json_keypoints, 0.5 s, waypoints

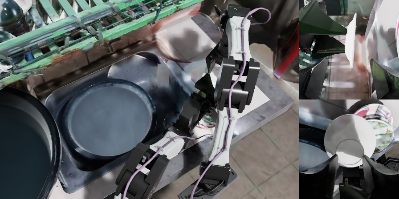R 274 -486 135, -1 -1 -100, -96 -27 1, 44. L 266 -433 121, 26 -96 -1, -1 0 -100, 79. Camera -121 109 1017, 43 -32 -85, -59 -80 0
{"right": {"points": [275.6, -484.7, 255.4, 305.2, -477.4, 135.1, 243.8, -494.7, 135.8]}, "left": {"points": [234.4, -317.2, 121.8, 265.7, -432.7, 71.7, 266.2, -433.2, 170.6]}}

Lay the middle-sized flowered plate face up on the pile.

{"right": {"points": [275.7, -483.8, 255.4, 300.4, -478.5, 135.1, 249.3, -492.6, 135.7]}, "left": {"points": [231.1, -319.5, 120.8, 263.0, -435.0, 70.8, 264.9, -434.8, 170.1]}}
